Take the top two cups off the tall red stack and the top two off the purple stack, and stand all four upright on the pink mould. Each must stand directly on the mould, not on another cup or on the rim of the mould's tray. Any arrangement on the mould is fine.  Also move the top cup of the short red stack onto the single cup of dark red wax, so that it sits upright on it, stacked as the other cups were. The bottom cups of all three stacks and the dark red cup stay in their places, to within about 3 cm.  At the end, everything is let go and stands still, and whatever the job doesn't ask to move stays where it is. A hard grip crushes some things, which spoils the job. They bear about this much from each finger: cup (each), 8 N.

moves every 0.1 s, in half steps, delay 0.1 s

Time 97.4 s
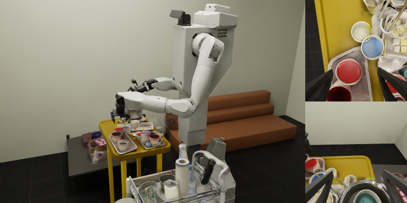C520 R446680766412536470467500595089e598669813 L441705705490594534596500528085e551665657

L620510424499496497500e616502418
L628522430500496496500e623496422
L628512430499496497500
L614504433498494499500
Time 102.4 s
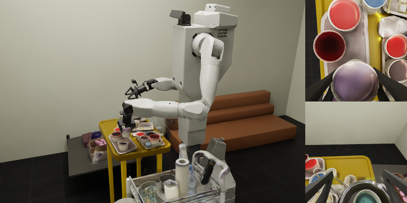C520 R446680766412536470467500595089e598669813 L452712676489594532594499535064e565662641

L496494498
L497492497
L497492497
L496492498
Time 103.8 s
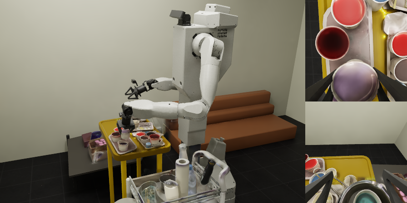C520 R446680766412536470467500595089e598669813 L451715673487594531593501536064e565662641

L507544510
L507536510
L506530507
L504520506
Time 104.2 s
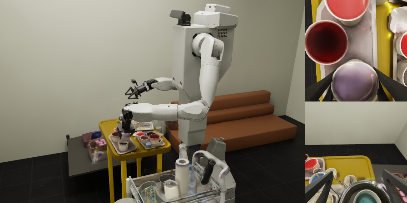C520 R446680766412536470467500595089e598669813 L451722674487594531593501536064e565663643

L504514506
L506510507499502497515
L504508506499500497515
L504506506500500500508
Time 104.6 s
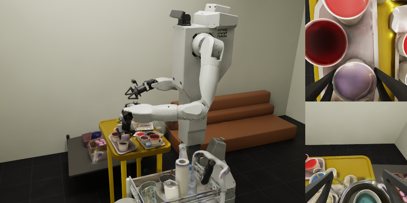C520 R446680766412536470467500595089e598669813 L451723674487594531593501536074e565664644

L504506506
L505508504
L505506502
L503504503
L504502502
hold
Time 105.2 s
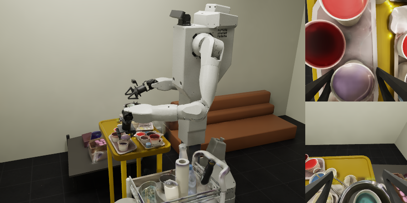C520 R446680766412536470467500595089e598669813 L451724675488594532593500536078e565664644

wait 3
L500482500
L498462499
L498436499
L501420494
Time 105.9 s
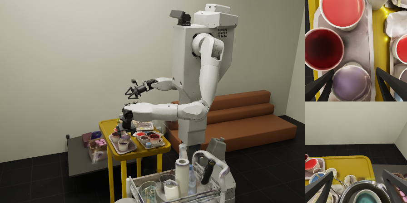C520 R446680766412536470467500595089e598669813 L452720677488594532594500535078e566664643

L533420484498500499512
L561426477499500502512
L597460469497500501507
L622500472
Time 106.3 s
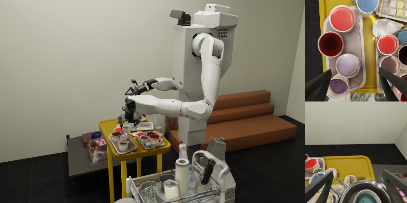C520 R446680766412536470467500595089e598669813 L458703675485594532594503535089e572661636

L635522477501502494500
L632516480
L614506477
L604504479
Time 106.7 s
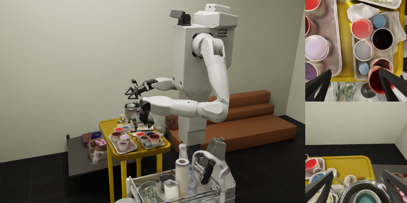C520 R446680766412536470467500595089e598669813 L482705670488594533594500535089e594658629

L587508487
L571510488
L552518493
L536522494
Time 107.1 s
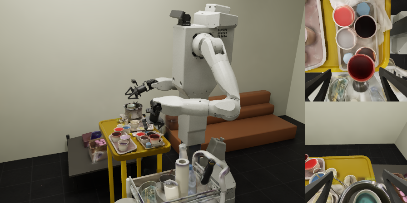C520 R446680766412536470467500595089e598669813 L497706667488594532594500535089e609653624

L516518498
L505512498
L498504499
hold
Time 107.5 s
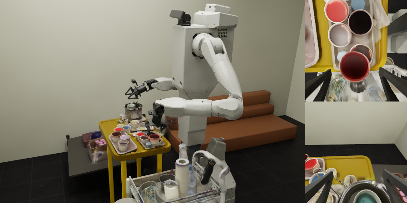C520 R446680766412536470467500595089e598669813 L500708667489594532594500534089e612652625

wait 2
L499516502
L498530504
L498546505500502500500
L501554512
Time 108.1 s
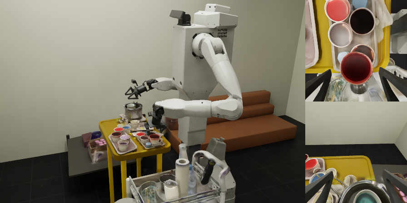C520 R446680766412536470467500595089e598669813 L500712667488594532594500534089e612653626

L500546509
L499534506
L499522502499500502480
L499514502499500502480
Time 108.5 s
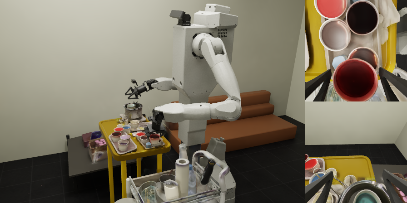C520 R446680766412536470467500595089e598669813 L499720668488594532594500534084e611656629

L502508501500500500490
L502504501
hold
hold
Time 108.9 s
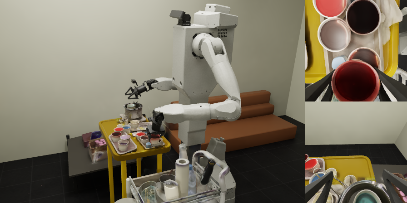C520 R446680766412536470467500595089e598669813 L499721668488594532594500534068e612656629

L500502500500500500495
L500502500500500500495
hold
hold
hold
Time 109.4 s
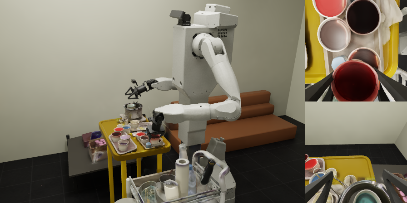C520 R446680766412536470467500595089e598669813 L499721668488594532594500534064e612656629

hold
L500488500
L500476500
L499458508
L494442517
L486450542
L480466568
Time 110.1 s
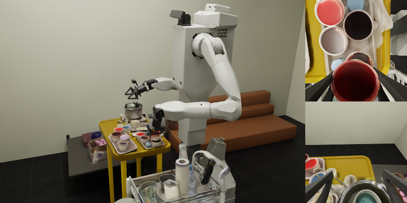C520 R446680766412536470467500595089e598669813 L500716672489594533594499534064e611656629

L474480587
L473486600
L477490582
L477492562
